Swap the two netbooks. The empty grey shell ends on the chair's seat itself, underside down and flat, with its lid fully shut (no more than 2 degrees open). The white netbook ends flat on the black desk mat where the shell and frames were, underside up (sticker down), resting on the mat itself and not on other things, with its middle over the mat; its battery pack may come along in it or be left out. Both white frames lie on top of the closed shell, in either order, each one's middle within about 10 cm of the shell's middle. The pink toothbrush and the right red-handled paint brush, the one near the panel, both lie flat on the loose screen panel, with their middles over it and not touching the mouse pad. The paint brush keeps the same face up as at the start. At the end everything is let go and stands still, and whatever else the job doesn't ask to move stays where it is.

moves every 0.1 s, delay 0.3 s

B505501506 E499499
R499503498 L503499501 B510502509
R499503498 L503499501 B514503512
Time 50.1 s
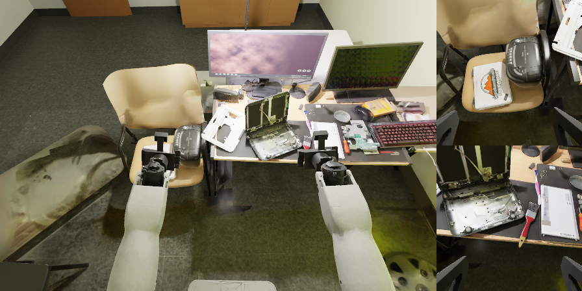C558 R589681363510561579599484500089e579651212 L443683362489562577599516501090e452652211 E500558

R499502498 B518504514
R499502499 B519505514
B520505514
B520505514
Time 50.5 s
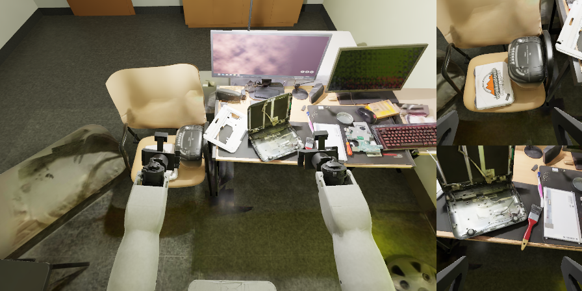C558 R587681365509561579599484501089e579651213 L442683363489562577599516501090e452652212 E500558

B520505514
B520505514
B520505515
B520505515
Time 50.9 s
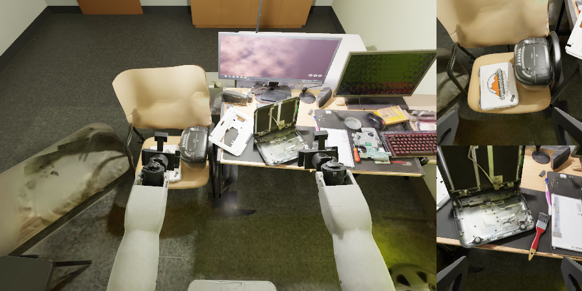C557 R584682362510561579599484500089e575652210 L439683361489562577599516501090e448652209 E500558

B520505514
B520505514
B519505514
B519505514
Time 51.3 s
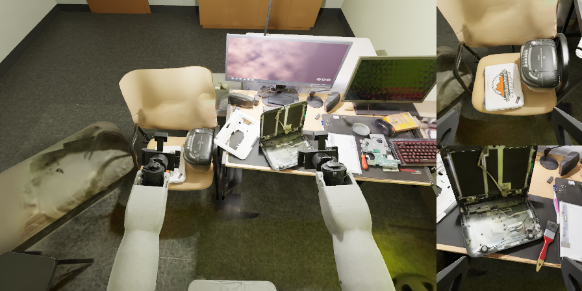C557 R587677363510561579599484499089e577647212 L441678363489562578599516500090e450647211 E500558

B519505515
B520505514
B520505514
B520505514
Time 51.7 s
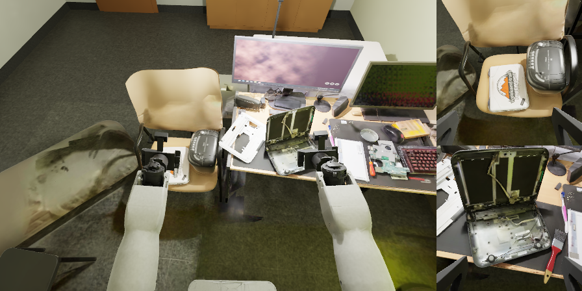C557 R588680361510561579599484499089e578650209 L443681360490562578599516500090e451651209 E500558

B520505514
B520505515
B520505515
B520505514
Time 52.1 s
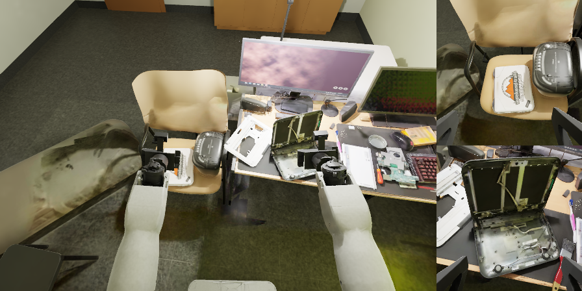C557 R588681363510561579599484500089e579651212 L443682362489562577599516501090e452651210 E500558

B520505514
B520505514
B520505514
B520505514
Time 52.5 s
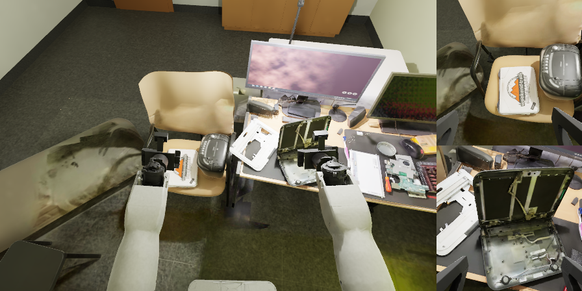C557 R590679364510561579599484500089e580649213 L444680363489562577599516501090e454649211 E500558

B520505514
B520505514
B520505514
B520505514
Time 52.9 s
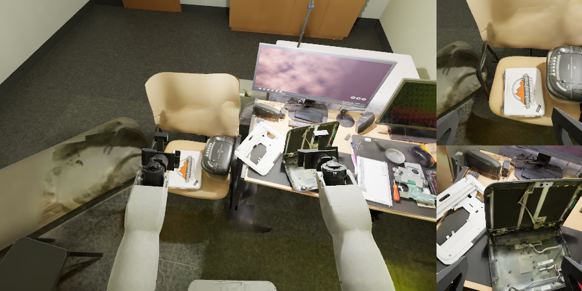C557 R588680364509561579599484501089e580651213 L443682362489562577599516501090e453651211 E500558

B520505514
B520505514
B520505515
B520505515
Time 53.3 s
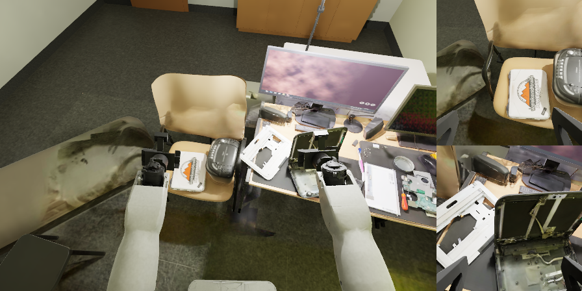C557 R586679364510561579599484500089e577650212 L441681363489562577599516501090e450650211 E500558

B520505514
B520505514
B520505514
B520505514
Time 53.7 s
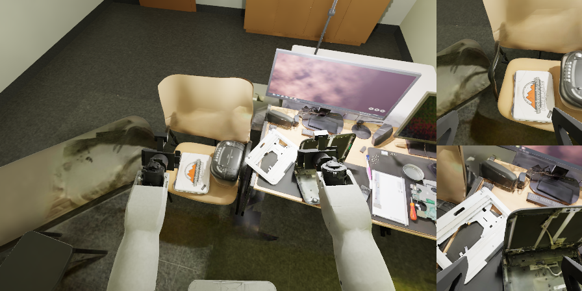C557 R587679361510561579599484499089e577649210 L441680361489562578599516500090e450649210 E500558

B520505514
B520505514
B520505514
B520505514
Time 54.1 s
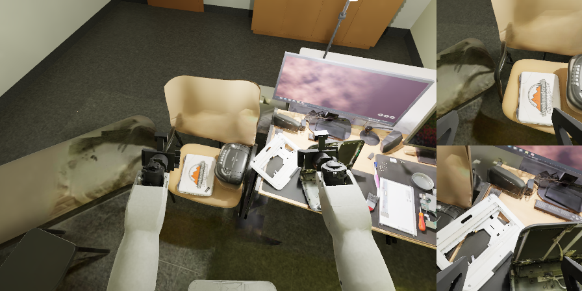C557 R590685364510561579599484500089e580656213 L445687364489562578599516500090e454656212 E500558

B520505515
B520505515
B520504514
B520504514
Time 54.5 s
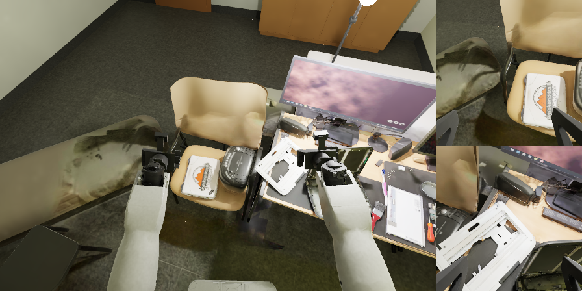C557 R590682361510561579599484500089e580653210 L445684361489562578599516500090e454653209 E500558

B520504514
B520505514
B520505515
B520505514
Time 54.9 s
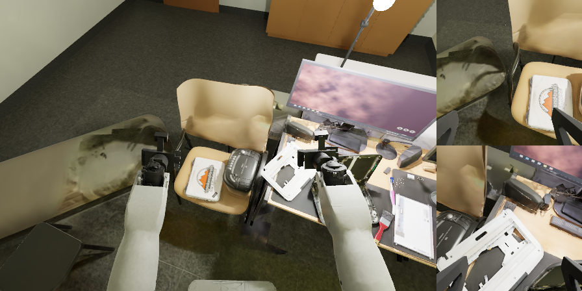C557 R587680361510561579599484499089e577650210 L442681362490562578599516500090e450650210 E500558

B520505514
B520505514
B520505515
B520504515
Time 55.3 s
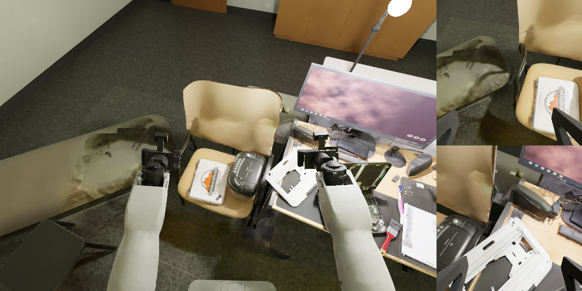C557 R587684361510561579599484499089e576655210 L441686361490562578599516500090e449655210 E500558

B520504514
B520504514
B520504514
B520505514
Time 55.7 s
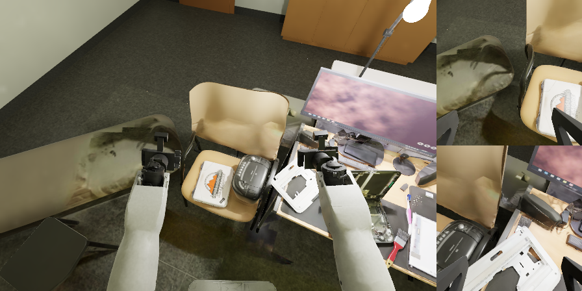C556 R587678365509561579599484501089e579649214 L442680363489562577599516501090e452649212 E500558

B520505514
B520505514
B520505514
B520504515
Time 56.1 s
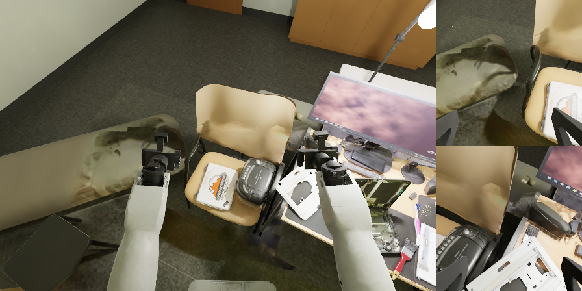C557 R587681362510561579599484500089e578651211 L442682361489562577599516501090e451651210 E500558

B516503510
B511502506
B506501502
hold
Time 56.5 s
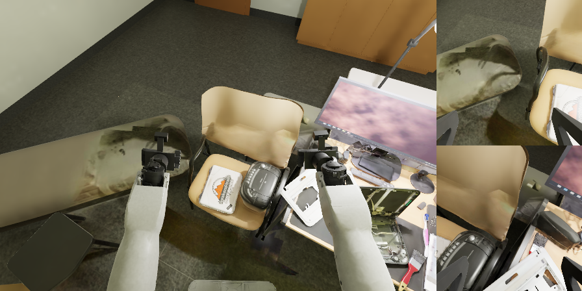C557 R589683365510561579599484500089e580654213 L443685364489562577599516501090e453654212 E500558

hold
hold
R506499497498497499500
R512499495496494498500
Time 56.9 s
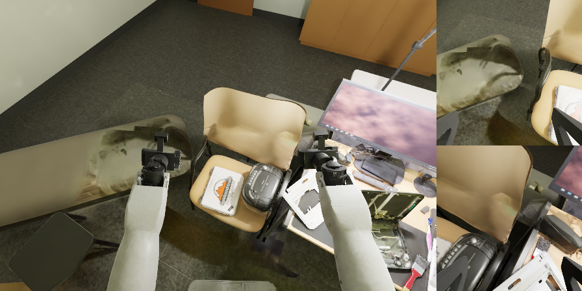C557 R590682360511561579599484499089e581653209 L445684361490562578599516500090e453653209 E500558

R524499491492489495500
R534498488491486494500
R537498486489484493494e573481500
R540497484488483493494e578475502
R541498483487482492494e581469504
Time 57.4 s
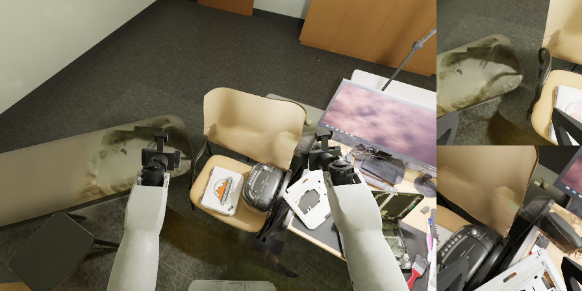C557 R594683358502567574598482513089e592650209 L445684361490562578599516500090e453653209 E500558

R542497482486480492500e583462506
R547496482486479491495e585455509
R551496481485478491500e586449511
R553495481484477491500e585442514
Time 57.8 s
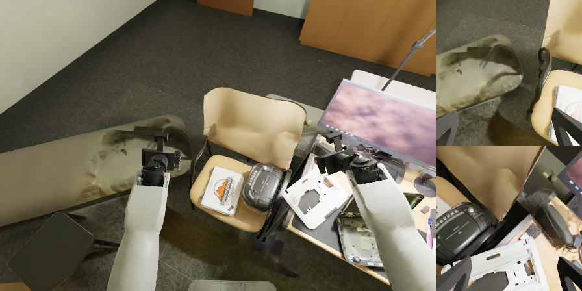C557 R604683353494575566593479532080e613644209 L445684361490562578599516500090e453653209 E500558

R557495480483476490500e583437517
R559494478482475490495e579433519
R562493477482474489495e574431521
R565493477481473489494e567430522
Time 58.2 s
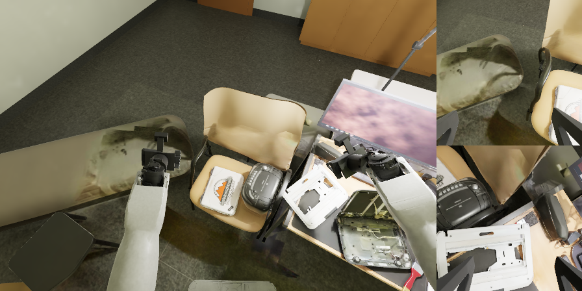C557 R612682348487583555583479551077e631633211 L445684361490562578599516500090e453653209 E500558

R567492477481473488500e560432523
R569493477482474488500e551436523
R569493479482475488500e541443523
R566494481484476489494e531453522
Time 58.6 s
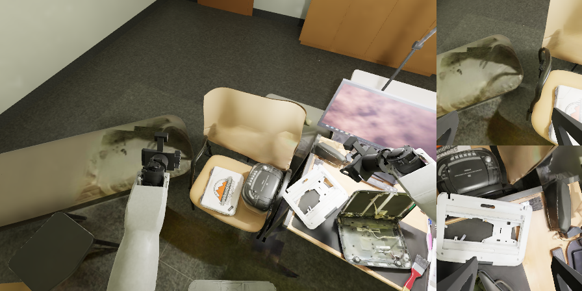C557 R622683342482591538568484572069e647619216 L445684361490562578599516500090e453653209 E500558

R560494486486480490494e520465519
R549496493490485492494
R535501495492486494500
R530507490490485495500
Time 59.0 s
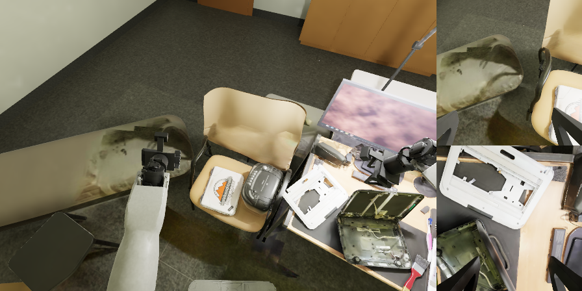C557 R643684332486598510540496592062e658605222 L445684361490562578599516500090e453653209 E500558

R530508489490485495500
R530506493492487495495
R526503496493489496495
R516501499496492498500
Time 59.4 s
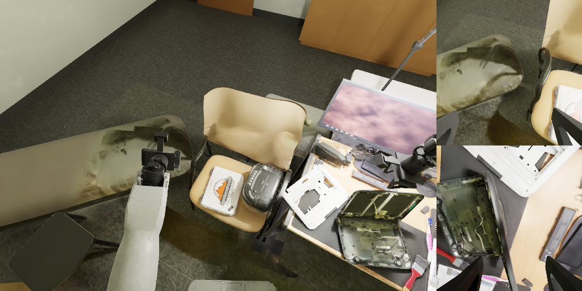C557 R655687327493600494519507598060e660600227 L445684361490562578599516500090e453653209 E500558

R509501501498496498500
R504501500
hold
hold
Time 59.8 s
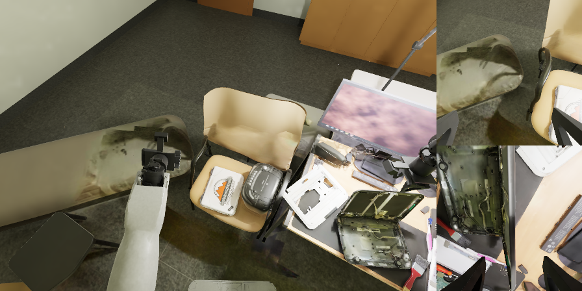C557 R663688326498599487509513599054e659599230 L445684361490562578599516500090e453653209 E500558

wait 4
R498508498501499500500
R497515497503499500500
R496525495504499500500
R495532490503499500500
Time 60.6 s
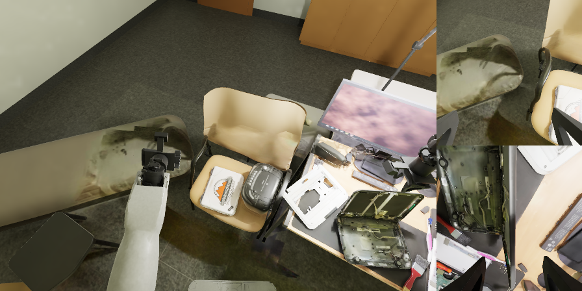C557 R663688326499599487508513599054e659600230 L445684361490562578599516500090e453653209 E500558

R496531490
R497528492
R499523496
R499520498
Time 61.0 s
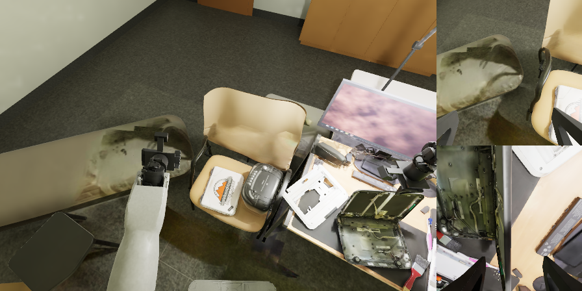C557 R662698325499600492507508599054e658603229 L445684361490562578599516500090e453653209 E500558

R499514498
R500509499
R500505499
R501502500
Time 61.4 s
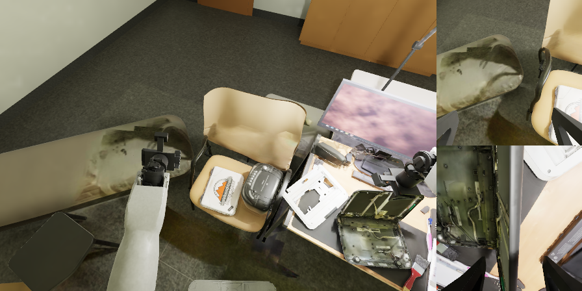C557 R662706324499600491507509599054e655606229 L445684361490562578599516500090e453653209 E500558

R500501500500500500460
R500501500500500500460
R500501499500500500460
R500500500500500500481
